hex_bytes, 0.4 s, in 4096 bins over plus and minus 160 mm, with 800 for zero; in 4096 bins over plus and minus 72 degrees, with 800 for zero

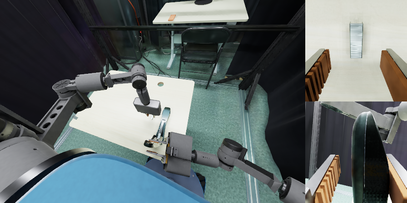R -69 418 74, -94 -28 19, 23 -15 96, 32. L -97 581 283, 0 100 0, 96 0 -28, 37. Base. Head 27 60. Camera 625, -12 83 55, 99 15 0

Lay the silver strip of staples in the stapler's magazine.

80080080080080080089682F80D89C7F780280C7B2800800800800800
